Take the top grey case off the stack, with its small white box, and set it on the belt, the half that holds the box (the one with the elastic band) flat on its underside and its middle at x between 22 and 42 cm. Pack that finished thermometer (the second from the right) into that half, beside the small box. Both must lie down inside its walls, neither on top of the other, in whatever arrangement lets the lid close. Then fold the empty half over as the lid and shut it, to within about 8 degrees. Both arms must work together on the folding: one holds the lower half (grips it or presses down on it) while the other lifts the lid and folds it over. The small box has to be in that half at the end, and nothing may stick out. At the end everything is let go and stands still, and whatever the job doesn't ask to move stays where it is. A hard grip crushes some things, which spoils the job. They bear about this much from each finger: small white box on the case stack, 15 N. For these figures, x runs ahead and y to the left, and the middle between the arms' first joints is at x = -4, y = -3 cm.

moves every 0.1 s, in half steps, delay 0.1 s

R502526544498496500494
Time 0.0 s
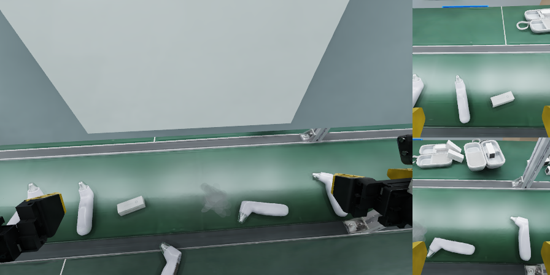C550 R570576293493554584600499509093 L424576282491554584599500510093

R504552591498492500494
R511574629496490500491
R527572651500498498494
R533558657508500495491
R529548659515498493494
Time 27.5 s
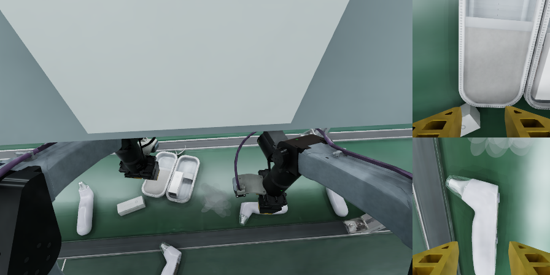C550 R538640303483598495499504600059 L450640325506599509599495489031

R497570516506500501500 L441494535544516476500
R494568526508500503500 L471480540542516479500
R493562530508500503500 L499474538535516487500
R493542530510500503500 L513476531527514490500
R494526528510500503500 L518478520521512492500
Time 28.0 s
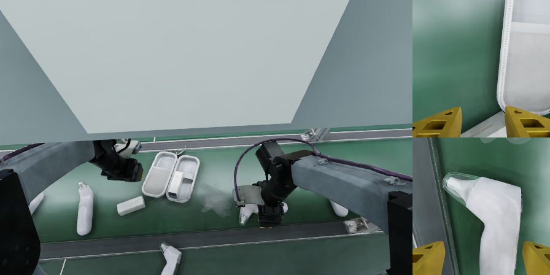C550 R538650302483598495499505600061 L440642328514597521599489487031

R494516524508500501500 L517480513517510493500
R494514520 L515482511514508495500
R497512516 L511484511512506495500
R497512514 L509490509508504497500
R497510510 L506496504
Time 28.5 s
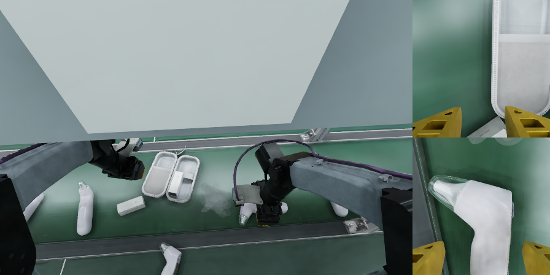C550 R538651304483598497499502600061 L441639329517595526598487482031

R497506508
R499504506
hold
hold
hold
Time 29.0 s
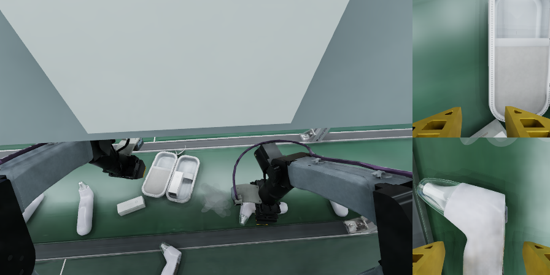C550 R538652305482598498499501600061 L442639330518595527597487482031

hold
R500500498500500500460
R502500500500500500460
R502500500500500500478
R500500498498500500491
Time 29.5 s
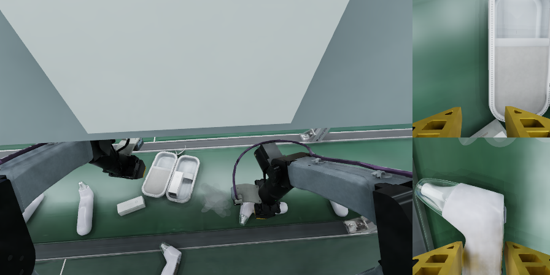C550 R537652306482598499499501600030 L442639330518595527597487482031

R500500498498500500491
R500500498498500500492
R500468498
R500438498
R498414500
R494396505
R473408514504524500490
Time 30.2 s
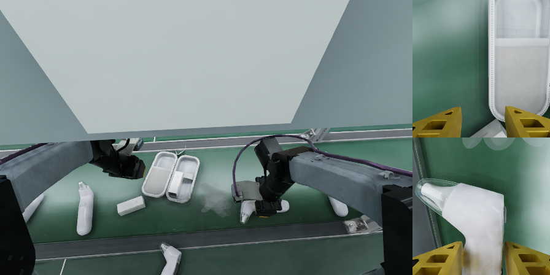C550 R537645307482598498499502600030 L442639330518595527597487482031

R454428518500546500490
R432454526498570500490
R416468539498588500490
R411482551498600498490
R411488561498606498490
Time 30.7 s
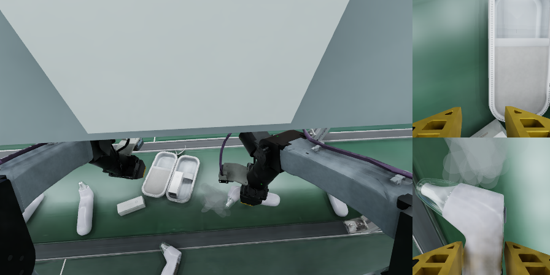C550 R524637312483599503532503595030 L442639330518595527597487482031

R410486569504610498490
R408482572506612499490
R408482572508612499490
R410482571508610499490
R414484563506610499490
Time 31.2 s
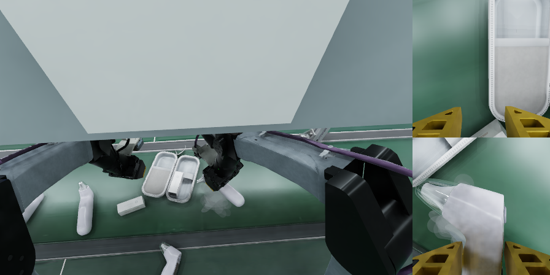C550 R503637324488599511580503559030 L442639330518595527597487482031

R419486559504610498490
R421488556502610496490
R425488552502610496490
R447502538501592494490
R468518521501574492490
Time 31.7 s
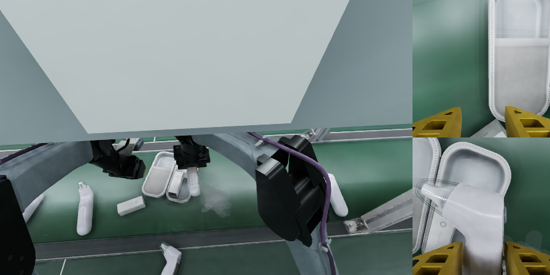C550 R483637337495598517600505503030 L442639330518595527597487482031

R498516504499550490490
R508506499499530490490
R510492499503516492490
R506486504506510495490
R503486506506506495490
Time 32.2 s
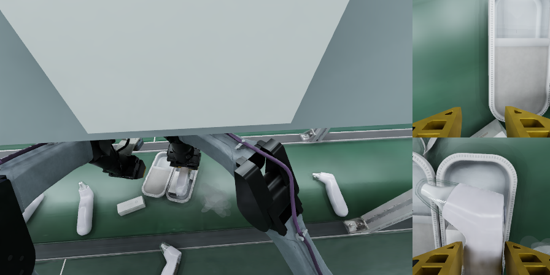C550 R483641337501599513599501484030 L442639330518595527597487482031

R504488504506504495490
R502488504504502496490
R502496502
hold
hold
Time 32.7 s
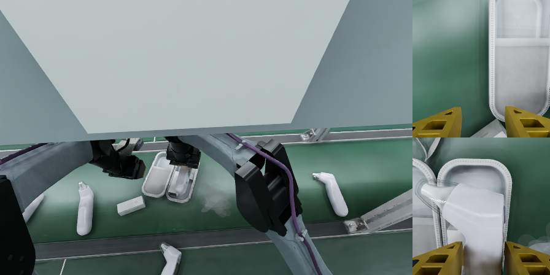C550 R483639338503599516598500482030 L442639330518595527597487482031

R500504500
R500504500
hold
hold
hold
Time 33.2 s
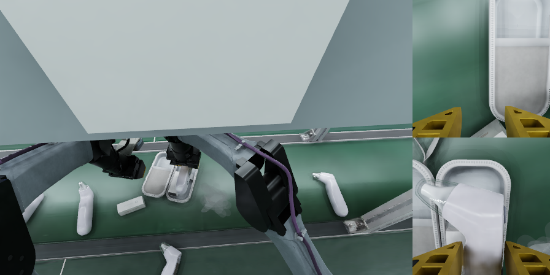C550 R483639338503599516598499482030 L442639330518595527597487482031

hold
R504514502500502500490
R510528503
R510538503
R508544503
R499524508504502504490
R497512512505502506490
R497504512506502504490
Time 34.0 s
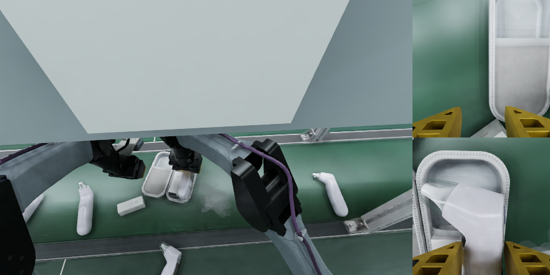C550 R484645337505599514598498482030 L442639330518595527597487482031

R499502508506502504490
R499502508
R501502508
R499494508
R498488506
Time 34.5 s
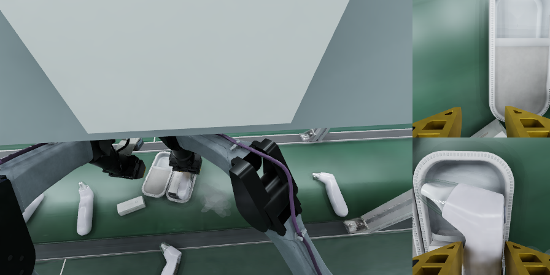C550 R484647337504599515598498482030 L442639330518595527597487482031

R500486504
R500486502
R500482504
R500482504
R500484502
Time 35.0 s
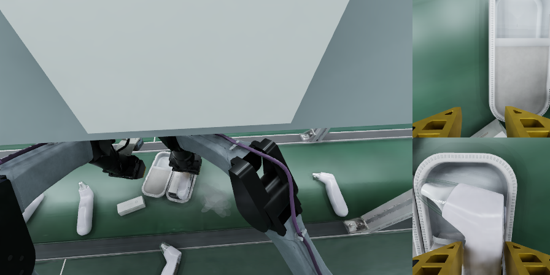C550 R484647337504599516598499481030 L442639330518595527597487482031

R500488502
R502496500
hold
R502504500
R502504500
hold
R502504500
R502504500
R502504498
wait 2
R502512500
R504522500
R504530502498502500490
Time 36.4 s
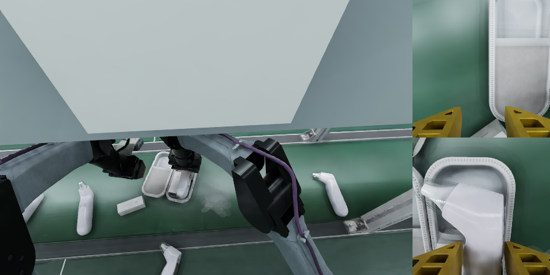C550 R484645337503599517598500481030 L442639330518595527597487482031

R504536504
R501528506
R500524504
R498520502
R498520502
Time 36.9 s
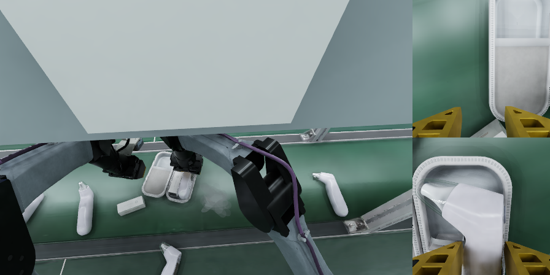C550 R485647337504599516598500481030 L442639330518595527597487482031

R500520502
R498520502
R500518502
R498512500
R500514498
R500514496
